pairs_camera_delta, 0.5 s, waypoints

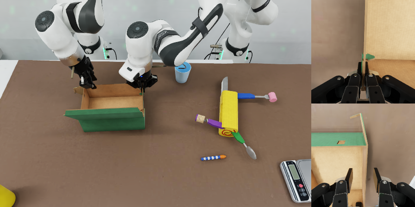R -260 -87 1021, 21 48 85, -7 -86 51, 40. L -56 -62 1062, 0 50 86, -100 7 -4, 6. Camera 896, 0 -59 -81

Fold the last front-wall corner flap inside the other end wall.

R: position x=-26 y=-10 z=-13 rotation rx=+0.2 ry=-16.1 rz=-15.7 grip=+26 | L: position x=-3 y=+0 z=+0 rotation rx=+0.0 ry=-0.3 rz=+0.1 grip=-6
